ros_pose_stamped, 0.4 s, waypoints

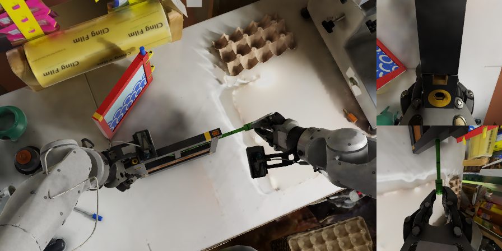R 413 -270 116, 66 37 -65, 72 -6 70, 15. L 434 47 69, -1 -46 -89, -100 3 0, 19. Camera 200 2 1063, 28 -12 -95, -39 -92 0
right_pose: {position: {x: 0.4132, y: -0.2698, z: 0.1156}, orientation: {x: 0.612, y: 0.673, z: 0.394, w: 0.135}}
right_gripper: {position: 0.0147}
left_pose: {position: {x: 0.4340, y: 0.0468, z: 0.0694}, orientation: {x: 0.676, y: -0.698, z: 0.165, w: 0.169}}
left_gripper: {position: 0.0189}

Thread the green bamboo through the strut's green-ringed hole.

right_pose: {position: {x: 0.4133, y: -0.2555, z: 0.1154}, orientation: {x: 0.611, y: 0.673, z: 0.394, w: 0.134}}
right_gripper: {position: 0.0000}
left_pose: {position: {x: 0.4340, y: 0.0469, z: 0.0694}, orientation: {x: 0.676, y: -0.698, z: 0.165, w: 0.169}}
left_gripper: {position: 0.0043}
